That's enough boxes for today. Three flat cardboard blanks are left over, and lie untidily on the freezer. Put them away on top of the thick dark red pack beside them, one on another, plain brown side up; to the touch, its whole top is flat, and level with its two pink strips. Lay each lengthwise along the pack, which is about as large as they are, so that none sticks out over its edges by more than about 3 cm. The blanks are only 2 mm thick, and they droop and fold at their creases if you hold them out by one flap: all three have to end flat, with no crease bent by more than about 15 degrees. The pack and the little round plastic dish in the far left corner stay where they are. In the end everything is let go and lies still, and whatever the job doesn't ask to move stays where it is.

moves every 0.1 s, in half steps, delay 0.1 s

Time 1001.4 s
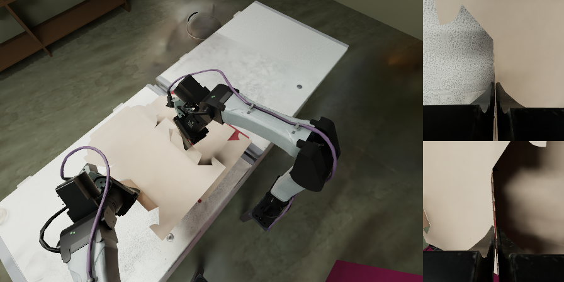C565 R482656320446584495562544565002 L446657285492581559563459566002

R553520557501488496498 L569514555495494493500
R552524561501488496498 L568520559494494492500
R550526564500488497498 L565520562493494493499
R541526565500486497498 L561520561494492495500
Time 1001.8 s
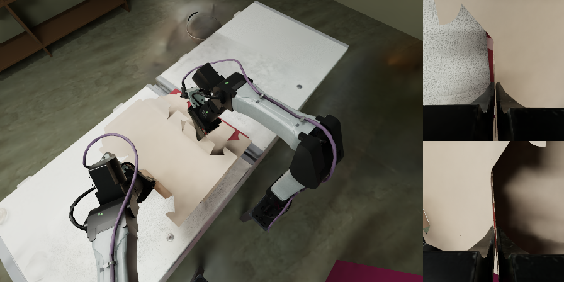C565 R492657329447584495562543565002 L456659293493581559562458566002

R537532561500486500498 L556526557494492495499
R528534553500486500498 L549528547496490496500
R523536546500486500498 L544530541494492497500
R516532539500486500498 L537526537494492497500
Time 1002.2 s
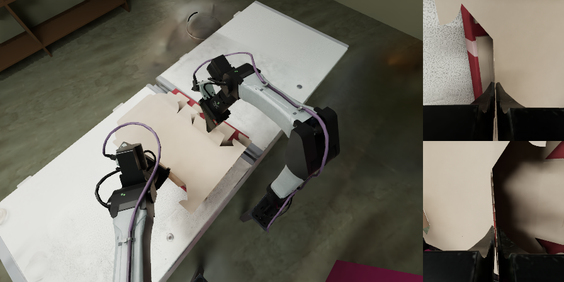C565 R500661338447585494561543566002 L464663302492581559561457567002

R510528534500488500498 L530522530494494497499
R506526529501488501498 L525520526494494497499
R502526524500488503498 L521518522494494497499
R500524521500488503498 L519518520494494497499
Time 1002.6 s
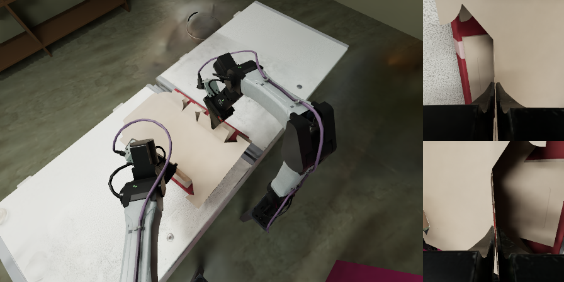C565 R502663341448585493561543567002 L467664305492581559560457568002

R498524520499488501498 L519518518494494497499
R498524520499488501498 L518520516494496497499
R498524520499488501498 L519520518494496497499
R498522517500490503498 L518518516494496497499
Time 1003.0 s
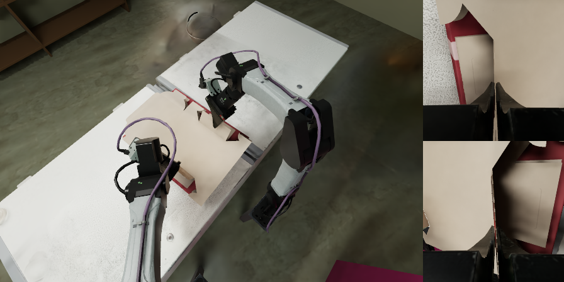C565 R504665343448585493560543567002 L469666307492581559559457568002

R493520513500490503498 L513514512493496499499
R491516510500490503498 L509512508493496499499
R488516508499490501498 L509512505493496499499
R488516508499490501498 L507512504493496499499
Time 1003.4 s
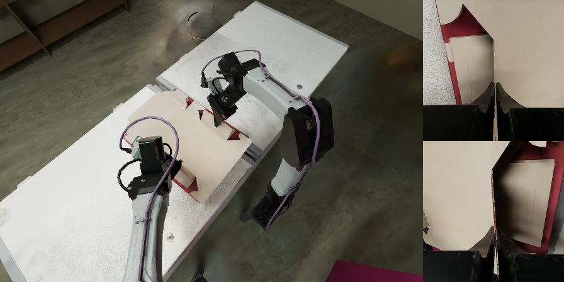C565 R505665344448585493561543567002 L470666308492581559559457568002

R488516508499490501498 L507512504493496499499
R489514503499490501498 L507510501494498497499
R490508499500492503498 L506506500
R491500498502494504498 L506502500
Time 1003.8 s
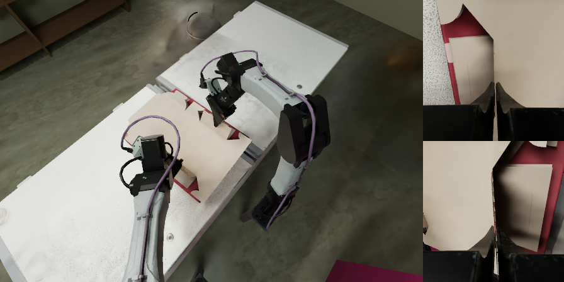C565 R504667345448585491559543568002 L470668308491582556558458570002

R491498498502496504498 L506500500
R493498499 L506500500
R493498499 L506500500
R494498500 L504500501
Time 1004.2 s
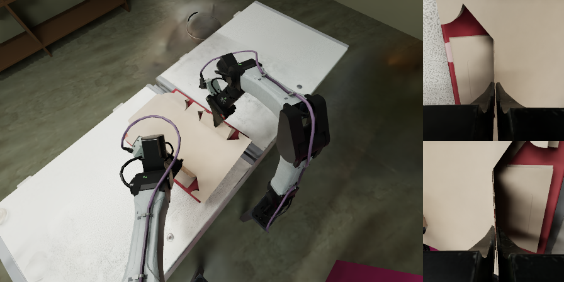C565 R504667345448585491558543569002 L470668308490582556558459570002

R494498500 L504500501
R494498500 L504500501
R496498499 L506500500
R496500499 L506500500
R496500499 L506500500
L504500498
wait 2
R504500504 L509502505
R510502507500502500498 L515502511500504500499
R510504507 L512506511
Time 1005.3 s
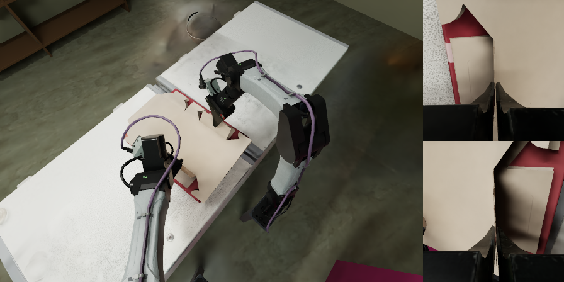C565 R504667345448585492558542570002 L470668309490582556558459571002

R510510504 L512508508
R510514501 L512510505
R508516500 L510512504
R508516500497502500531 L510512504501504499531
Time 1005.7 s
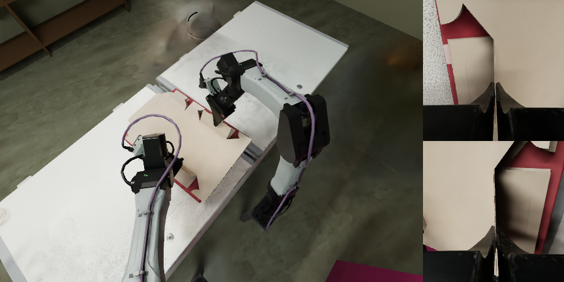C565 R504668346448585492557542570002 L470668309490582556558459571002

R508514500497502500531 L510510504501504499532
R512514492491502498522 L507508504501502499522
R517516475484502494500 L499504510
R520516467483502492500 L496504513506498500500
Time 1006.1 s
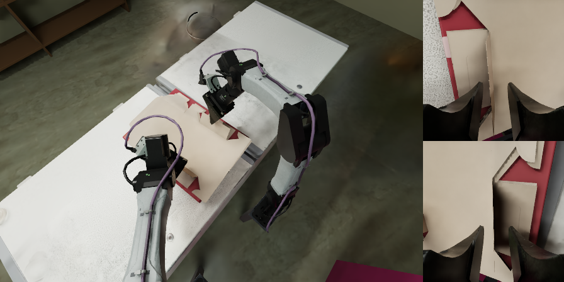C565 R503668350445583498557539572032 L472670307492584553559461571032

R518516465483500492500 L496502513507500501500
R517514467483500492500 L496500513507500501500
R519492479486500495500 L492482503507500501500
R525474493490500496500 L487464493506498500500
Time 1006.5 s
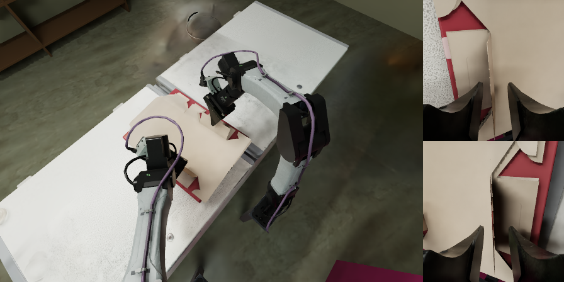C565 R504669348447584495558541570032 L472670308492584554559460571032

R524454506496500496508 L482448487503498503508
R519436515501498499508 L481430480502500504508
R513442509515496489513 L479422478491500513514
R514456502524496476508 L481416482483500525509
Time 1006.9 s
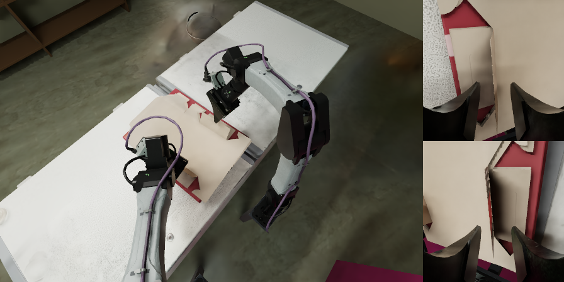C565 R507662351448585496560540569042 L471668306492586551560463571043

R517472496533496467513 L485428481473498532513
R517464499544496464509 L483462471461496540509
R516462501548500465511 L486500460451496539512
R519470503548502468506 L481512453447494541507
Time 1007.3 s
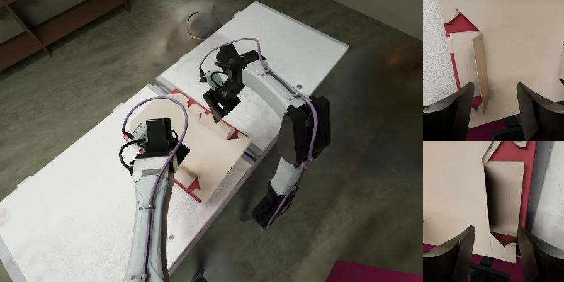C565 R509661349462593505562521576057 L472659309482588544565478573058

R513484509544506473500 L477508457455494537500
R508490515540506477500 L477502463463494534500
R504486520532508486500 L477496466474494525500
R502478521527508495500 L476490470482494519500
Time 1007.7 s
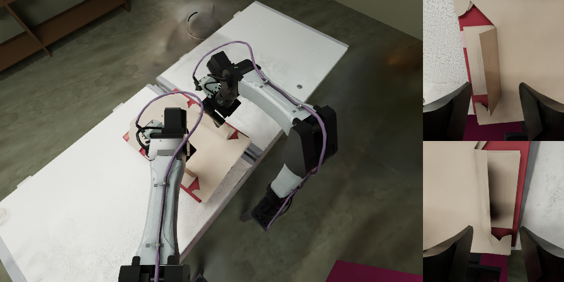C565 R510663347475596516562503579061 L472662307471591528567499574062

R501472520521506500500 L476486476489494515500
R499470516520506502500 L479484481493494513500
R498470514517504502500 L482484487495496512500
R498470511516504504500 L484484488496496510500
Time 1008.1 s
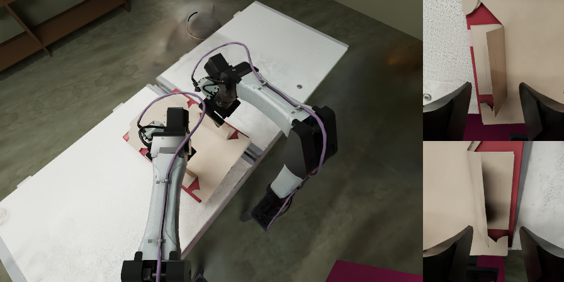C565 R511662349477595521563498578061 L471662305467591525566503575062

R498474509513502504500 L487486491498496509500
R495484506509502502500 L491494492497496506500
R496496504 L495498493
hold
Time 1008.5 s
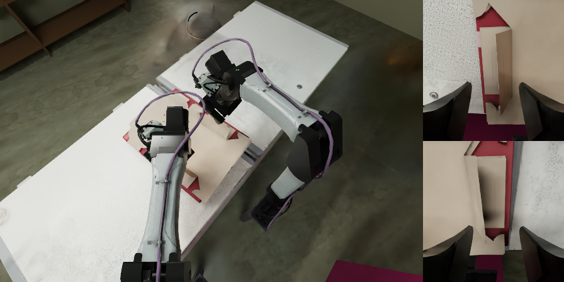C565 R511659350476594526564495577061 L469661304464590523565506576062

hold
hold
L503498503
hold
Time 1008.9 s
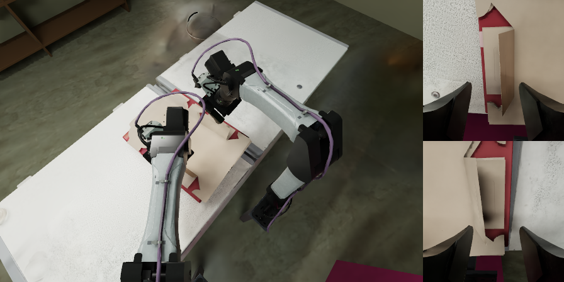C565 R511659350476593526564495577061 L469661303464590523565507576062

hold
hold
hold
R479508511499494499500 L500504489500494500500
R458514522499490499500 L498510476500488500500
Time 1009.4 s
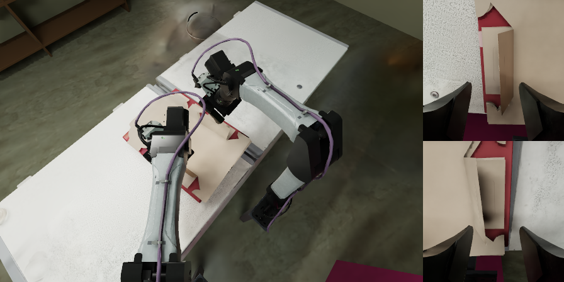C565 R511660350476593526564495577061 L469660304464590523564506576062

R460518523500490500500 L498518476500490500500
R472518518501492501500 L498520479500494500500
R489514512 L498508487
R493518510 L496502496510498501500
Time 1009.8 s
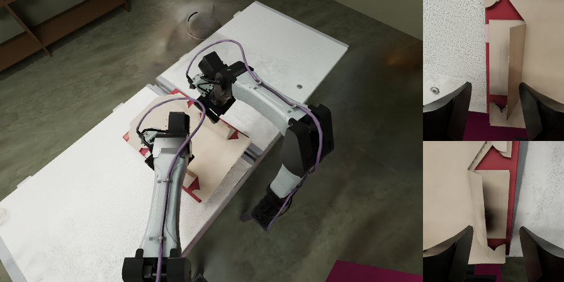C565 R506662353475594525562495578061 L469666300463592517561510578062

R500530508 L493504493510498501500
R505538510 L488506492510500501500
R512536516 L483502489511500500500
R519530523499498499500 L477500484510502501500
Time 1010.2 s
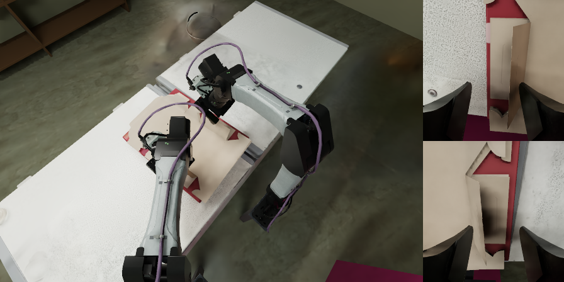C565 R507666354475593526562495578061 L469670299463591518561509579062

R525534526 L477502484510504501500
R524538522499500499500 L472506483508506500500
R518536516 L474506484506506500500
R515536511 L477510484503506500500
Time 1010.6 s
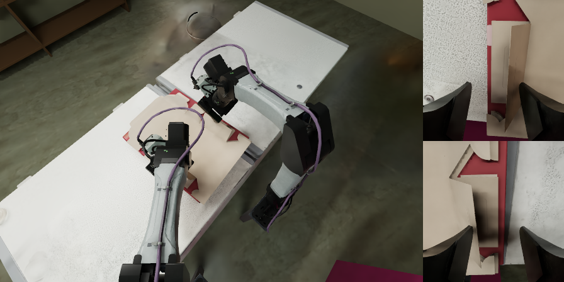C565 R510669356476593527564494577061 L467672298464591522562506579062

R512536508497498497500 L481514485501508501500
R510536507 L484514485500508500500
R510534507 L484512482499506501500
R509534505 L485514481
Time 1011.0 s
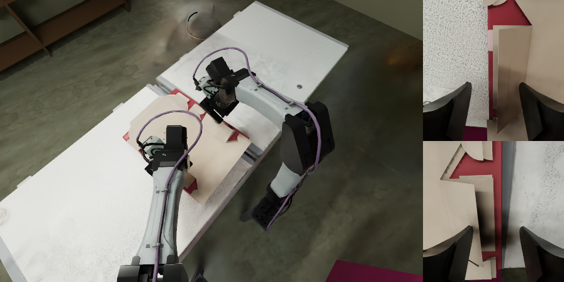C565 R510671357476593528565494576061 L467674299463590524563505578062

R510536504 L484518479
R509532502496496499500 L485514478
R507530501496496499500 L485514478496504499500
R507530501496496499500 L485514475494504500500
